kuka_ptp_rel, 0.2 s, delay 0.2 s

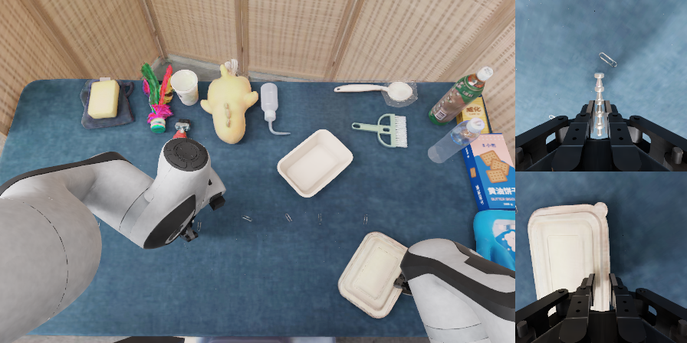R joints -5 -2 -17 -169 45 164 -81, 288 -371 43, 11 18 -98, -48 -85 -21, 16. L joints -39 6 22 -150 11 142 -21, 360 172 59, -19 22 -96, -76 -65 0, 11. Camera 230 -29 833, 35 3 -93, 12 -99 1

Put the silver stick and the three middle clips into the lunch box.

R: GRIP(0.3)
L: PTP_REL {A1 0.03, A2 0.66, A3 -0.23, A4 0.03, A5 -0.20, A6 0.60, A7 -0.09}
L: GRIP(0.5)
